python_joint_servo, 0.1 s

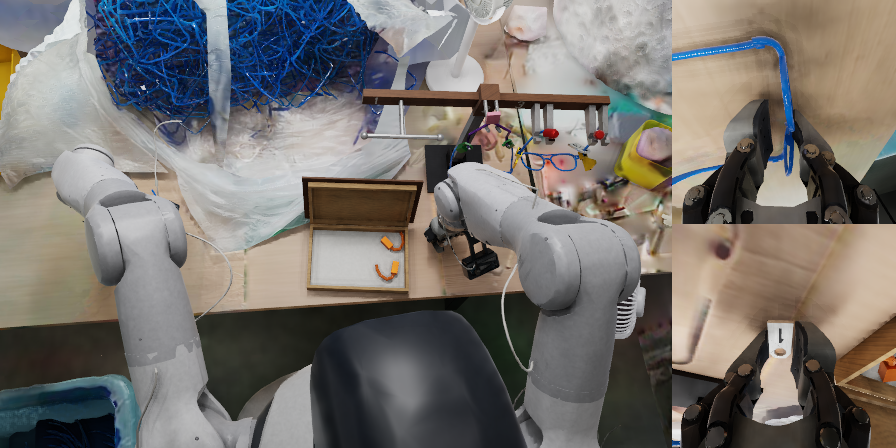R joints -141 93 99 -94 -109 3 -37, 423 -168 13, -2 0 -100, -44 90 1, 20. L joints -18 -75 117 -67 37 -40 48, 390 495 18, -21 -2 -98, -98 -2 21, 17. Camera 45 54 1144, 34 0 -94, 2 -100 0
right.servo_j([-2.463, 1.618, 1.732, -1.642, -1.897, 0.048, -0.647])
right.gripper.move(0.020)
left.servo_j([-0.322, -1.311, 2.051, -1.172, 0.650, -0.690, 0.832])
left.gripper.move(0.017)

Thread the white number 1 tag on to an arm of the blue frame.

right.servo_j([-2.409, 1.613, 1.737, -1.660, -1.889, 0.060, -0.689])
right.gripper.move(0.000)
left.servo_j([-0.372, -1.317, 2.066, -1.198, 0.683, -0.702, 0.860])
left.gripper.move(0.000)
